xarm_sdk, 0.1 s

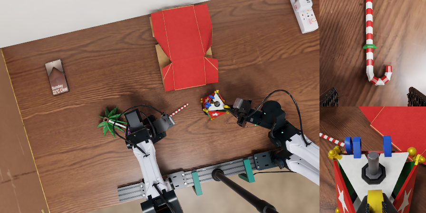R 257 -76 115, 54 68 -49, 78 -62 0, 10. L 251 215 71, 18 -42 -89, -94 -33 -3, 57. Camera 209 220 1043, 12 -3 -99, -23 -97 0
right.set_servo_cartesian([256.8, -75.9, 114.5, -179.9, -60.7, 51.4])
right.set_gripper_position(90)
left.set_servo_cartesian([251.0, 215.4, 71.2, -178.0, -27.3, -71.6])
left.set_gripper_position(524)

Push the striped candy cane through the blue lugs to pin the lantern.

right.set_servo_cartesian([255.6, -76.8, 111.7, -179.6, -59.9, 50.6])
right.set_gripper_position(0)
left.set_servo_cartesian([238.9, 207.0, 38.2, -180.8, -24.7, -70.3])
left.set_gripper_position(528)
